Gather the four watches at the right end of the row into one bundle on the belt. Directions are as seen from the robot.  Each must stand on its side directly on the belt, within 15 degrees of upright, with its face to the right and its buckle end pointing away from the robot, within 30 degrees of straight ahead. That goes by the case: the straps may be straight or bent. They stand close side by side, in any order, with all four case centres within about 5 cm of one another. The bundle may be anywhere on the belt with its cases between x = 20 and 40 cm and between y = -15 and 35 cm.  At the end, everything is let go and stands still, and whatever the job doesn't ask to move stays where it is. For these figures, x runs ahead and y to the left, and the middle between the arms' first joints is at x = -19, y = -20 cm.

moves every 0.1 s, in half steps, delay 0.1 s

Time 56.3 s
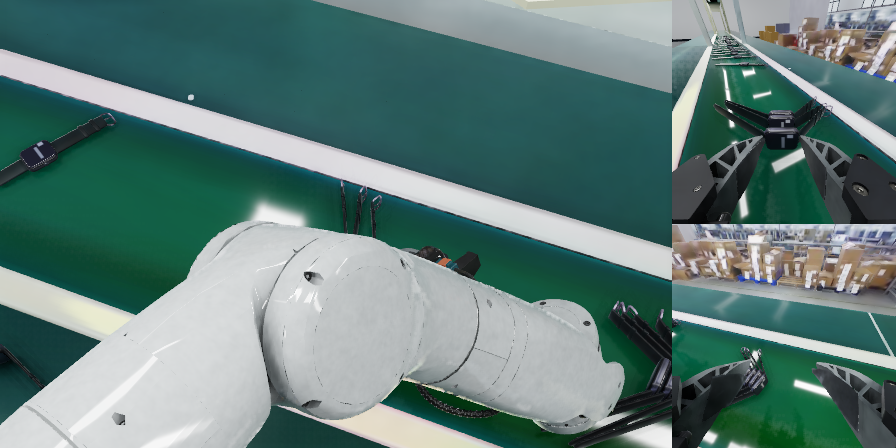C557 R604662309508556582600501490079e551659205 L506691351440549563573500569042e492602295

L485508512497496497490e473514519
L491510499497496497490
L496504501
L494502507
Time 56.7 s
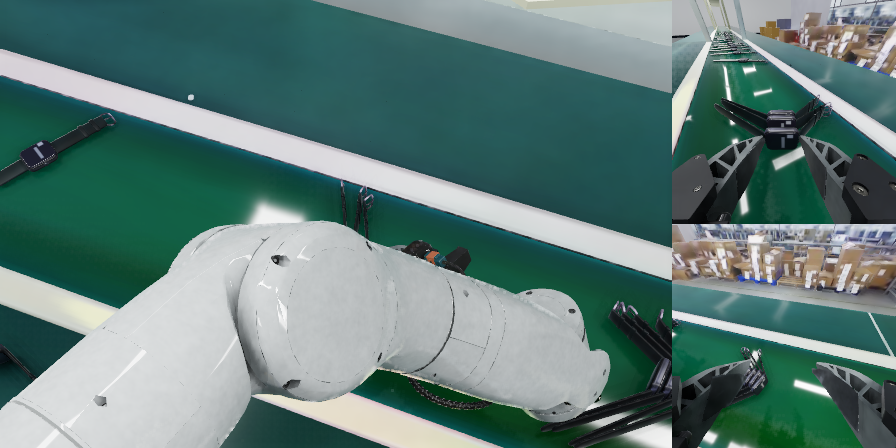C557 R604662309508556582600501490079e551659205 L504693352440550562572500569042e489605298

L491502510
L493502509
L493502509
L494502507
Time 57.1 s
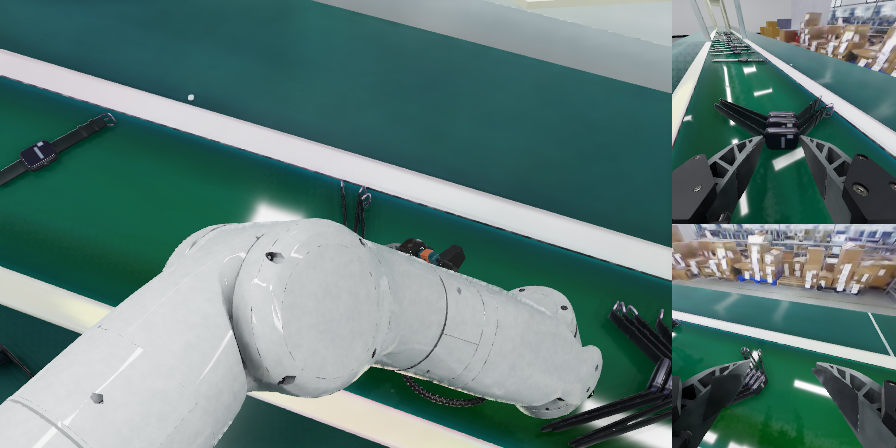C557 R604662309508556582600501490079e551659205 L503693354440550562572500570042e488605298

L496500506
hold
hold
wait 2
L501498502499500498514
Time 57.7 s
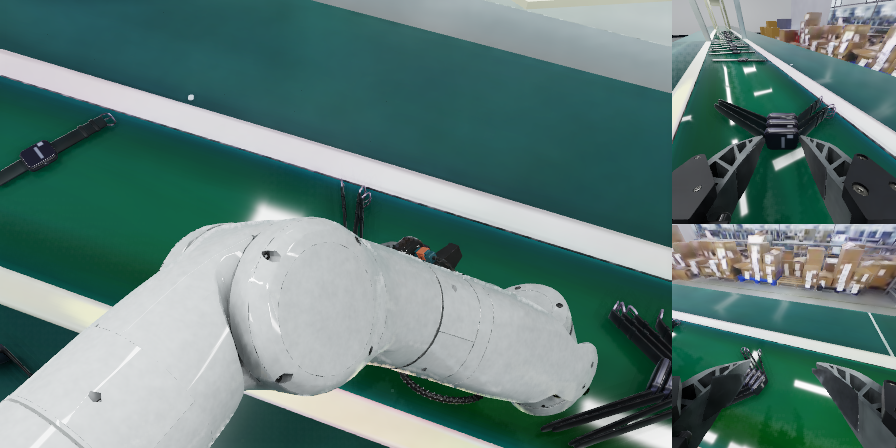C557 R604662309508556582600501490079e551659205 L502694354440550562572500570042e487605298

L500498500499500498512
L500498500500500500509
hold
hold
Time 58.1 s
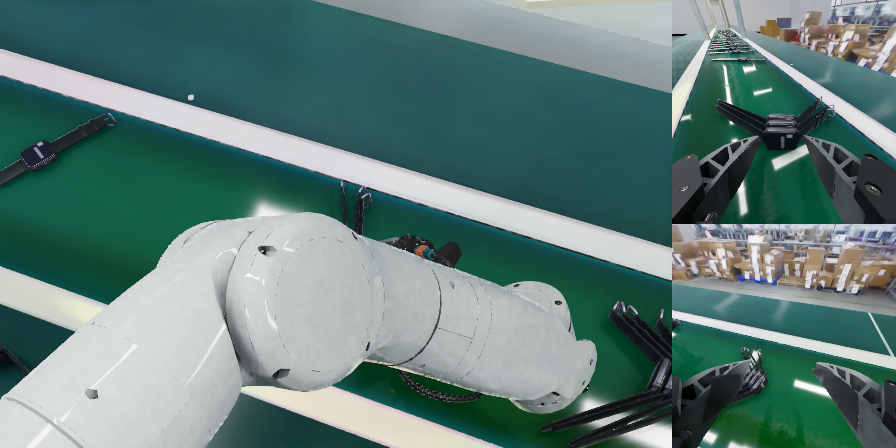C557 R604662309508556582600501490079e551659205 L502693354440551562572500570052e487605299

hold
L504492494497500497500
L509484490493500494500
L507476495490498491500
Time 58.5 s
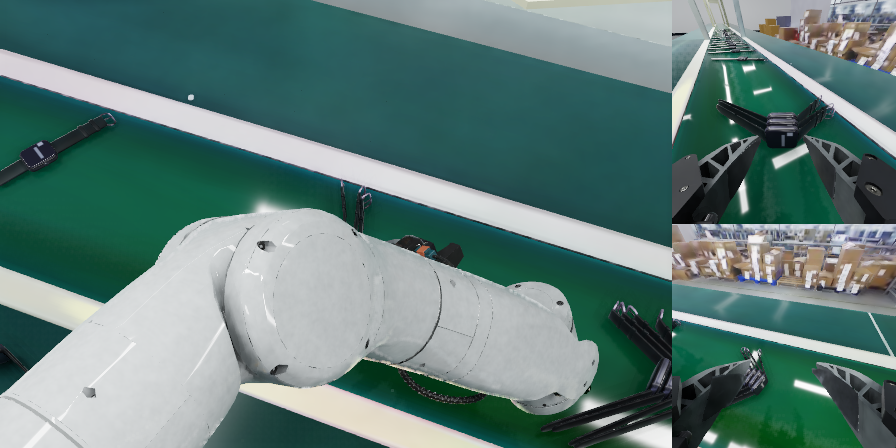C557 R604662309508556582600501490079e551659205 L503692353441553561572500569052e485602300

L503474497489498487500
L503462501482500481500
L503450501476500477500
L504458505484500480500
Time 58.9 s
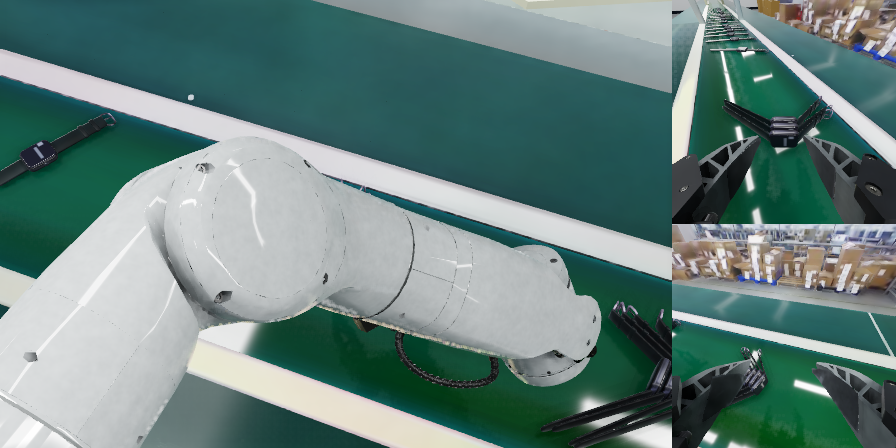C557 R604662309508556582600501490079e551659205 L503687352446564554571501570052e480595305

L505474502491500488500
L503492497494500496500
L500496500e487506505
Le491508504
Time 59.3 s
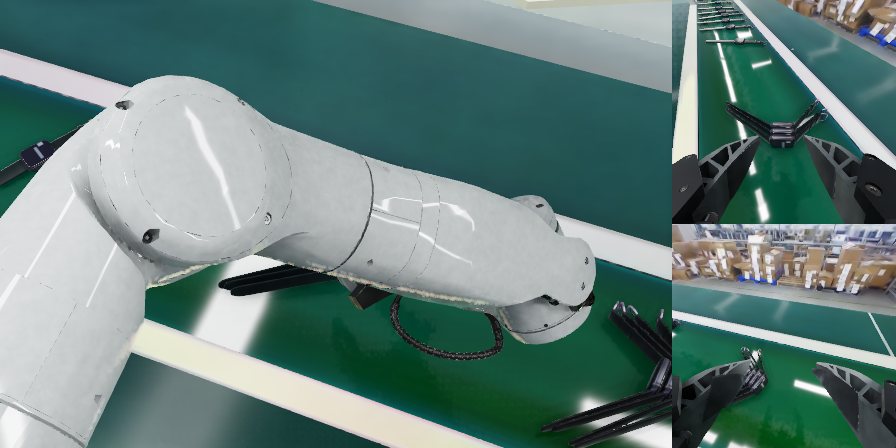C557 R604662309508556582600501490079e551659205 L504682353451571551572500570052e473590309

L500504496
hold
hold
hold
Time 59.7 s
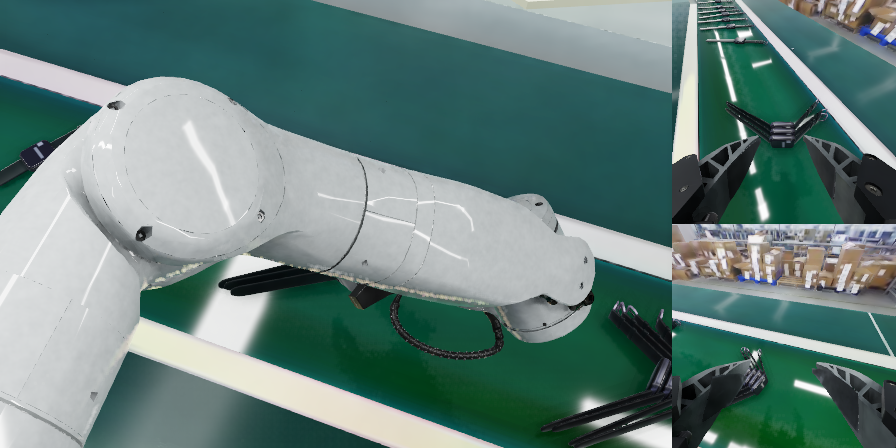C557 R604662309508556582600501490079e551659205 L504682353451572549571501570052e472590309

hold
L497500508e494500502
L486500525500502500500e485502506
L468500551497502499500e468502512
L447500575496502500500e454504515
